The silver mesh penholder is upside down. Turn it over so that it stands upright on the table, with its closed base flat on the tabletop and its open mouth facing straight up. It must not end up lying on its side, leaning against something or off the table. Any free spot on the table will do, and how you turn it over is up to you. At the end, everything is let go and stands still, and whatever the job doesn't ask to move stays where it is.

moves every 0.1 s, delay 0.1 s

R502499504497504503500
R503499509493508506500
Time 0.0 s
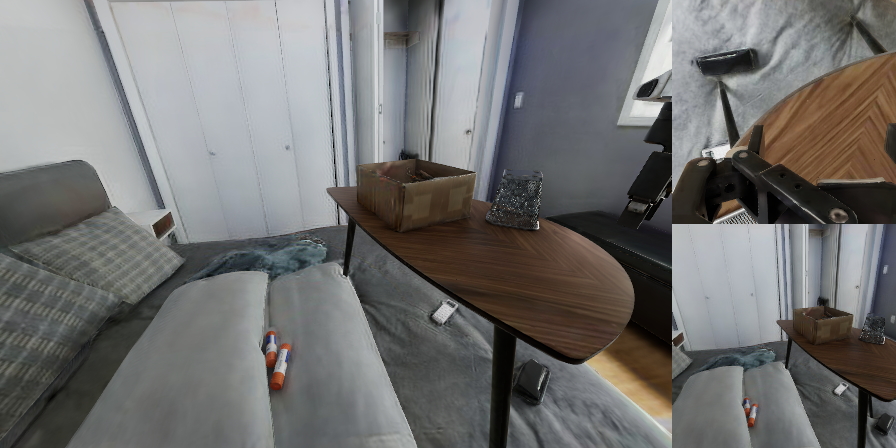C524 R614552345485599501417488446087e630446232

R507497519485517513500
R510495528478525519500
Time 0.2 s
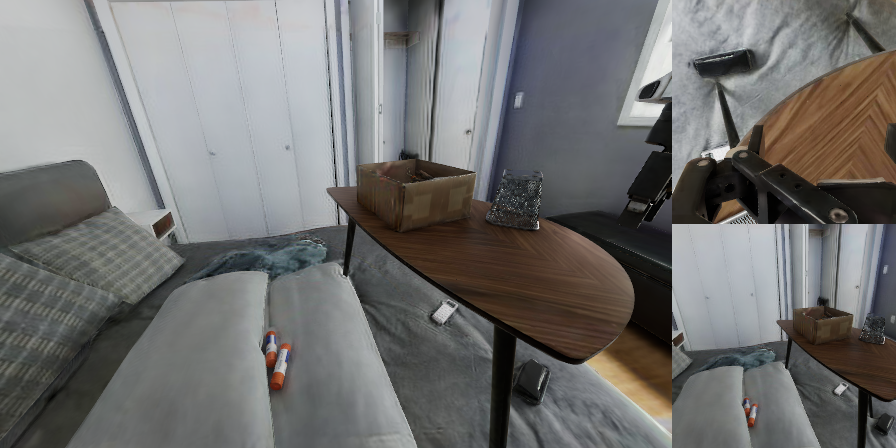C524 R614553345482598499415483450087e630446234

R512494538472531523500
R514495545468534525500
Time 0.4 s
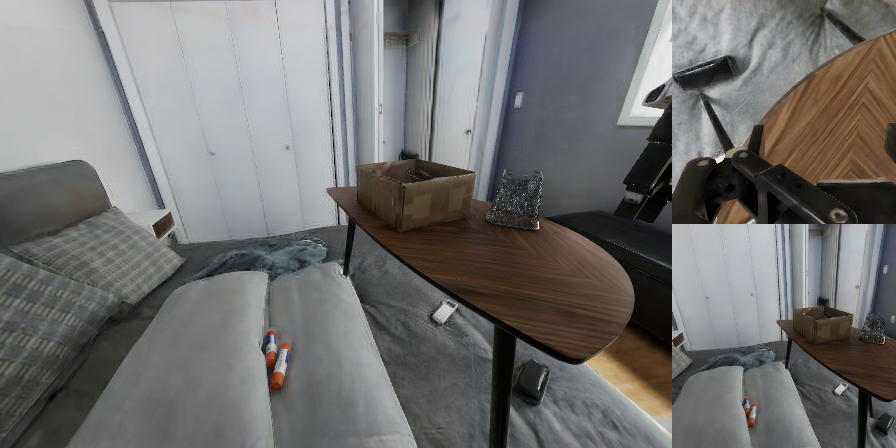C524 R615552347470595493412469464087e630444241

R513497548466535525500
R513499549465535525500
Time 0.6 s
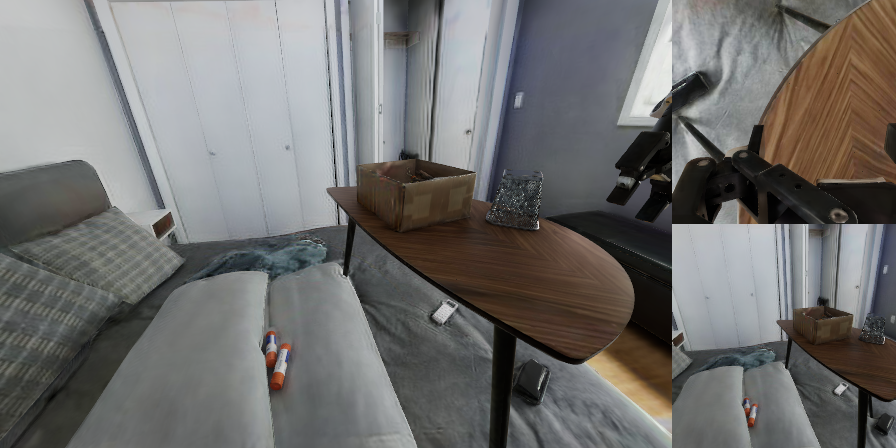C524 R616550351454587486414452485087e629443253

R511500548465535525500
R510500546465535526500
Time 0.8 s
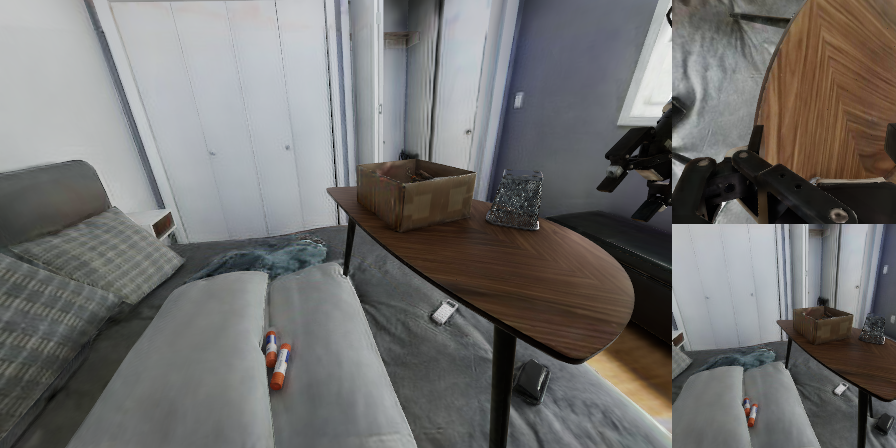C524 R617549357438577482421439510087e626443267

R510501543466535526500
R510500540466535527500
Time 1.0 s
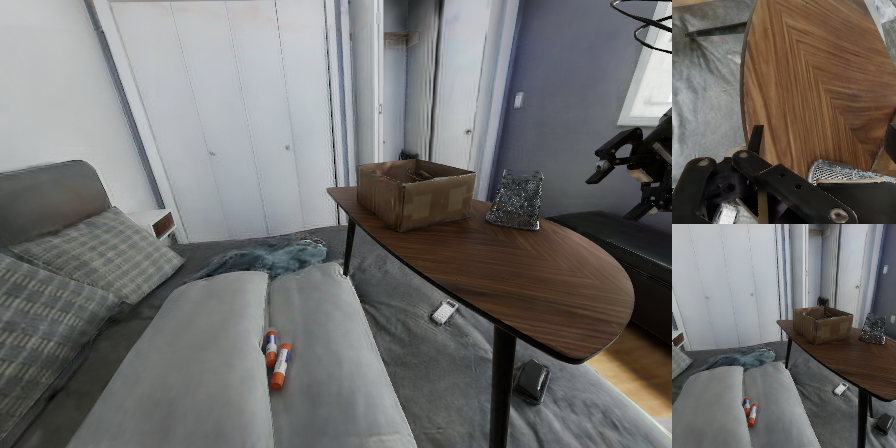C524 R617549362425564483435433535087e623446281

R508499537467535527500
R506497534467535528500
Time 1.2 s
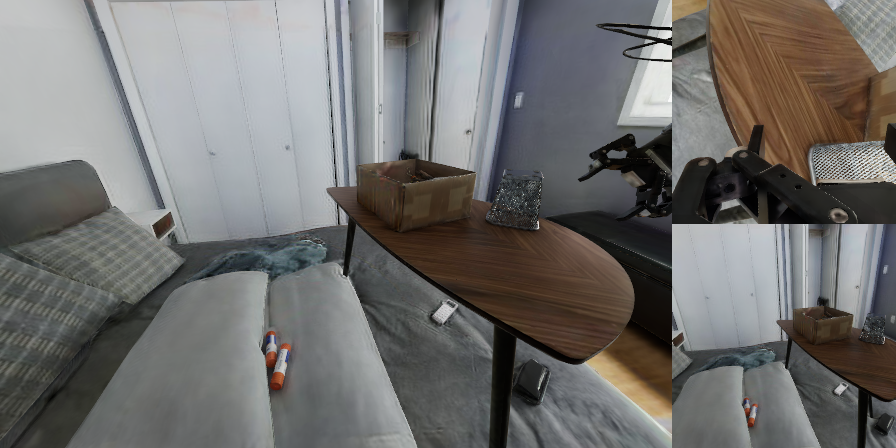C524 R618549367414550489453432557087e622450292

R504495531467535528500
R502494528467535529500
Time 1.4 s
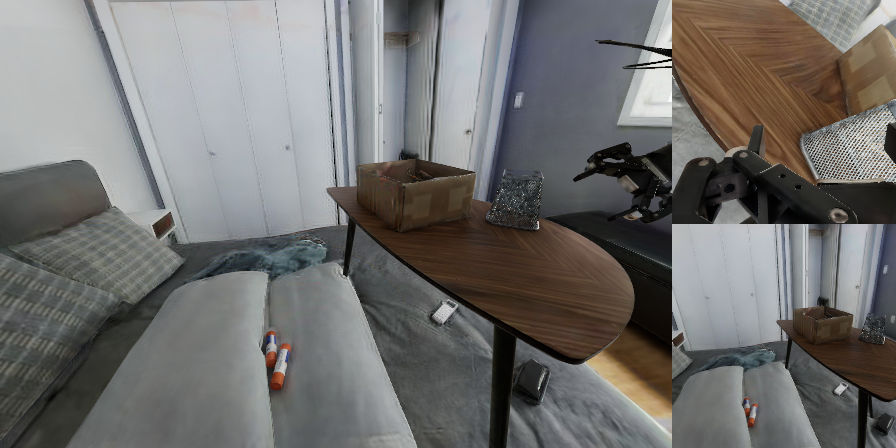C524 R618550372407536499475438574087e623454299

R499493524468536530500
R496493521468537530500
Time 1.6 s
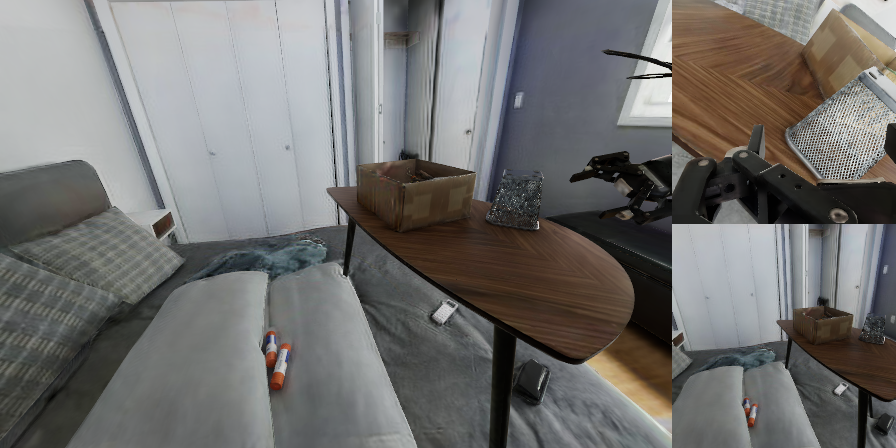C524 R619550376404525511497449586087e624456303

R493492516469536530500
R492491514470536530500
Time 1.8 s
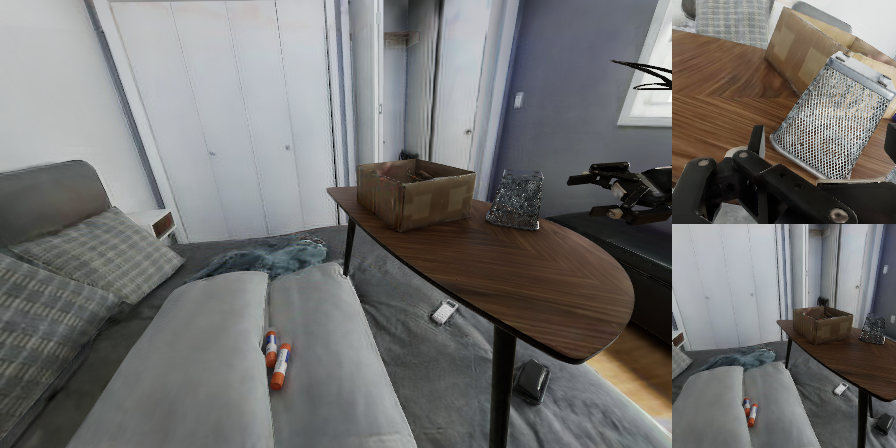C524 R618550380404514526520464591087e625457304

R492491510475530524500
R492489506480524519500
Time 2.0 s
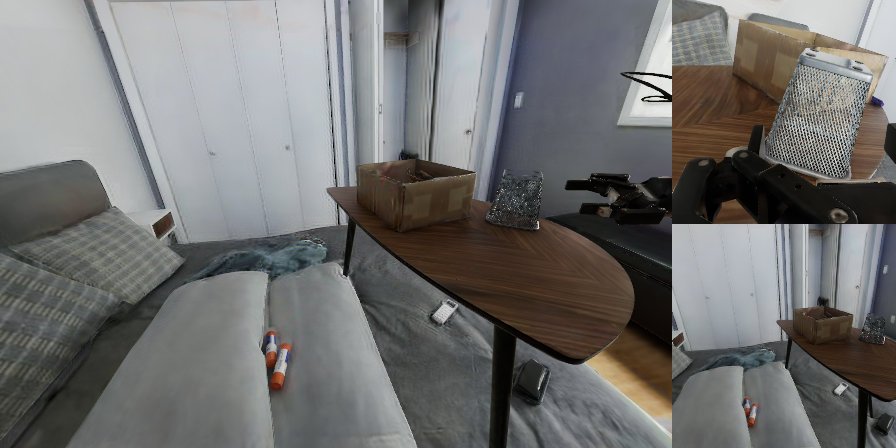C524 R618551382409506541539481590087e625456303

R494486502488515512500
R496485502493509507500
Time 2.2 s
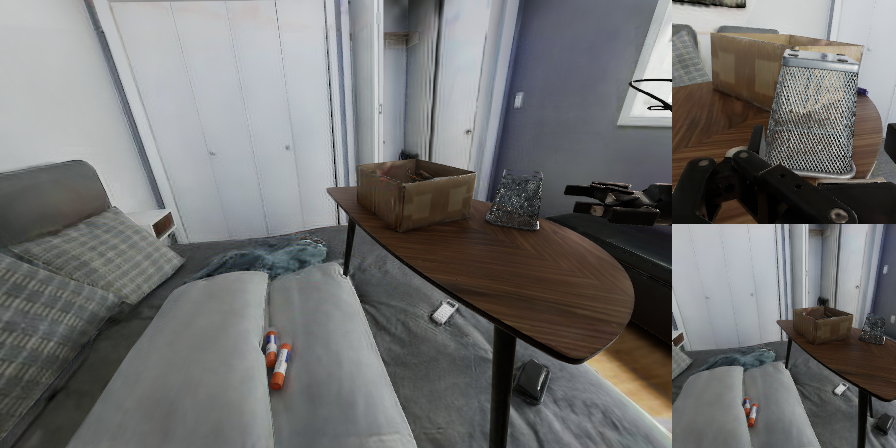C524 R617552383413502550550494587087e625455301

R498487502496506504500
R499489503498504503500
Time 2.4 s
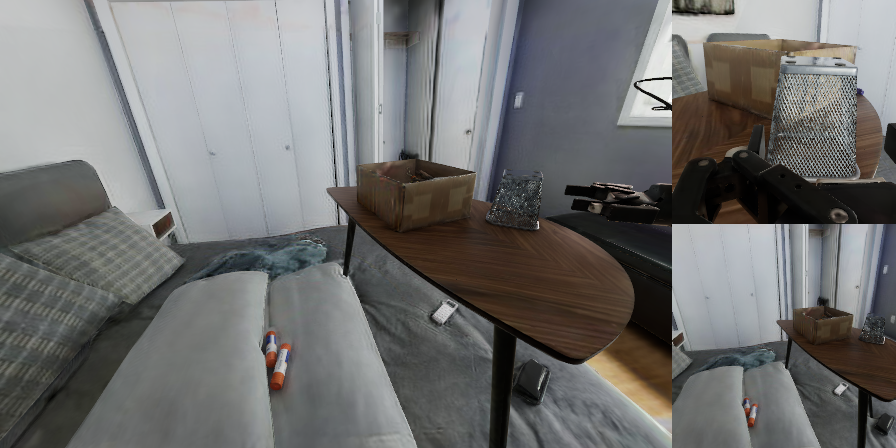C524 R616551383415501553553497585087e625453298

R499491503498503502500
R499493503498503502500
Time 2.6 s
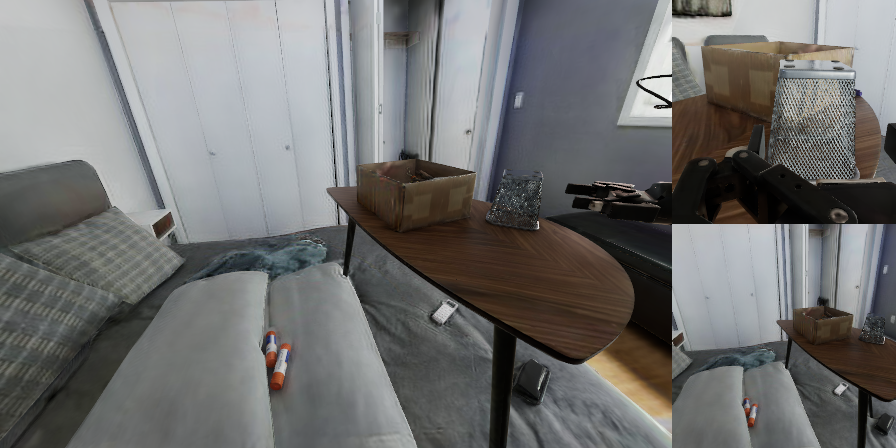C524 R616550383415501553553498585087e625453297

R499493502
R500494501
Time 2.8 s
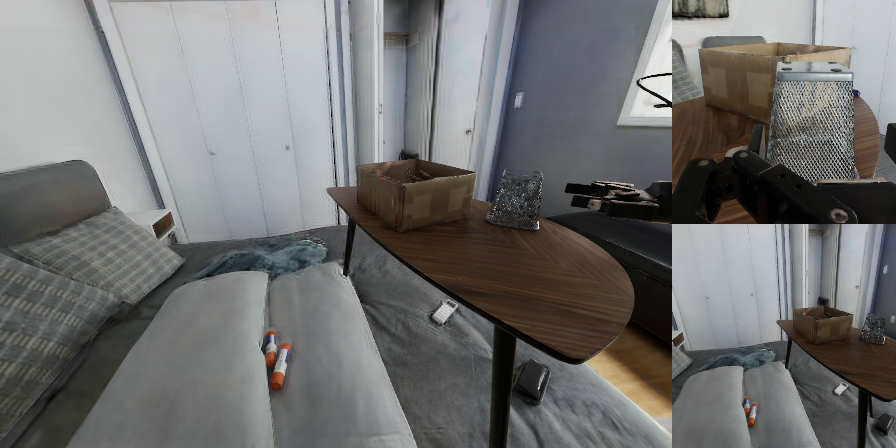C524 R616549383416501554554500584087e625452296

R500496500
hold
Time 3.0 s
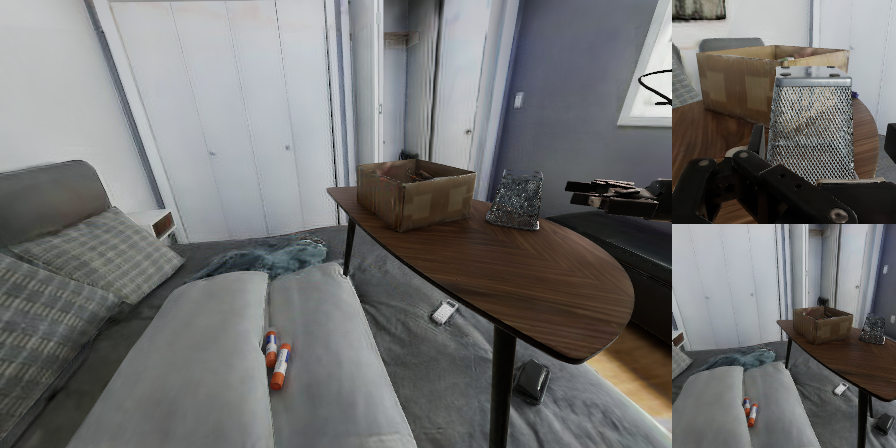C524 R616548383417500555555500583087e625452295

hold
R501502500
